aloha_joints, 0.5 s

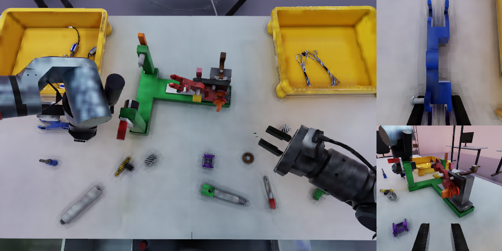R joints -38 -72 89 -95 125 53 79, 262 -180 125, 56 80 -20, 82 -57 1, 24. L joints -70 54 -86 -88 51 78 -68, 320 310 22, 1 44 -90, 100 -1 1, 28. Camera 143 3 602, 29 0 -96, 1 -100 0
[-1.224, 0.937, -1.506, -1.537, 0.894, 1.361, -1.185, 0.62, -0.660, -1.262, 1.555, -1.658, 2.190, 0.924, 1.380, 0.53]

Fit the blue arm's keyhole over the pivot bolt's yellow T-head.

[-1.335, 1.027, -1.446, -1.629, 1.002, 1.467, -1.119, 0.00, -0.661, -1.262, 1.554, -1.658, 2.191, 0.923, 1.381, 0.54]
